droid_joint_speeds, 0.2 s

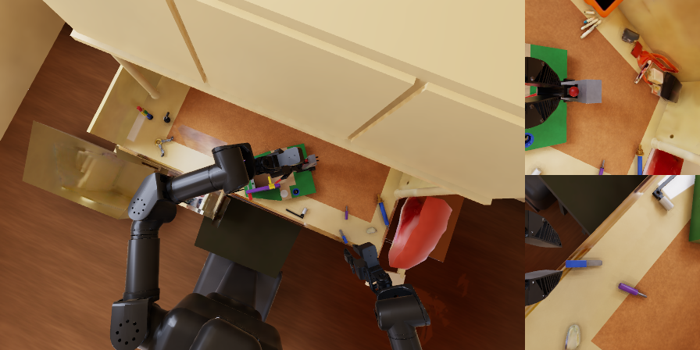R joints 68 -91 -64 -123 -70 60 18, 383 -354 65, 26 26 -93, 67 -74 -2, 28. L joints -86 26 -69 -82 72 64 -6, 606 -19 188, 40 -54 -74, -82 -57 -3, 10. Camera 413 46 1126, 11 4 -99, 38 -93 0

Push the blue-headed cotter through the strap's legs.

[0.01, 0.00, 0.01, 0.01, 0.02, -0.02, 0.00, 0.69, 0.00, 0.00, 0.00, 0.00, 0.00, 0.00, 0.00, 1.00]
